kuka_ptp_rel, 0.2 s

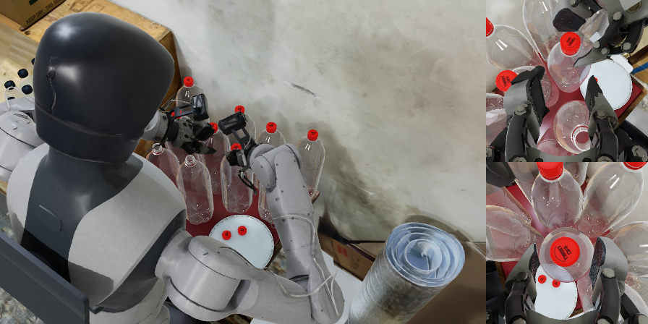R joints -49 -50 51 -116 -31 -15 62, 411 -27 313, 31 70 -64, 91 -40 0, 61. L joints 49 -41 -40 -137 38 21 -54, 367 29 355, 55 -59 -59, -73 -68 0, 43. Camera -210 -459 1356, 47 31 -82, 55 -83 0

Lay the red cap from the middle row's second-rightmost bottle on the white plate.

R: PTP_REL {A1 1.33, A2 -0.39, A3 -0.11, A4 -0.02, A5 0.95, A6 0.31, A7 1.74}
R: GRIP(59.8)
L: PTP_REL {A1 0.62, A2 1.63, A3 -1.28, A4 0.06, A5 -2.08, A6 -2.48, A7 1.22}
L: GRIP(43.3)
